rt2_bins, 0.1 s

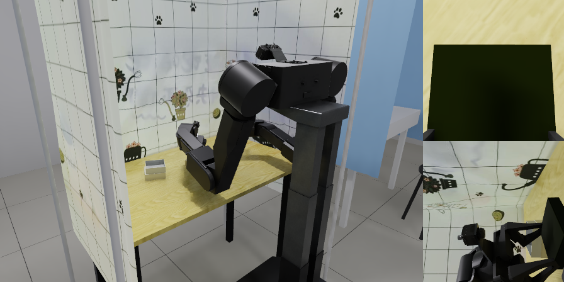R 459 -139 162, 62 78 1, 0 1 -100, 99. L 490 18 70, 34 -48 -81, -81 -59 1, 69. Camera -562 792 598, 72 -60 -34, -64 -77 0

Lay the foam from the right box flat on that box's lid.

0 128 128 128 128 128 128 0 128 129 125 128 129 130 87
